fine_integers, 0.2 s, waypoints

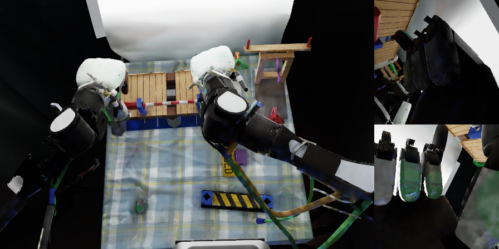R 532 -9 152, -2 42 -91, -100 -4 0, 48, tips 50 112 68, 58 41 75, 29 84 -6, 46 77 -14, 60 74 -27. L 521 192 153, 2 -42 -91, 100 6 0, 40, tips 24 -103 80, 28 -42 85, 19 -76 9, 36 -75 -1, 51 -74 -12. Camera 165 -7 924, 36 6 -93, 1 -100 -6
53216,-902,15210,-20293,19397,4444,4820,5029,11215,6759,5755,4141,7494,2907,8426,-591,4623,7724,-1396,6003,7397,-2712,52075,19243,15252,19129,20326,-4287,3968,2405,-10327,7950,2787,-4158,8548,1873,-7625,897,3570,-7540,-71,5140,-7441,-1199

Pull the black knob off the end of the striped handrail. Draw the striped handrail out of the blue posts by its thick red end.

53162,-1035,13627,-20377,19357,4534,4498,5025,11256,6764,5752,4100,7503,2907,8426,-591,4623,7724,-1396,6003,7397,-2713,51991,19237,13437,19216,20269,-4305,4534,2407,-10308,7947,2789,-4178,8542,1873,-7625,897,3570,-7540,-71,5140,-7441,-1198
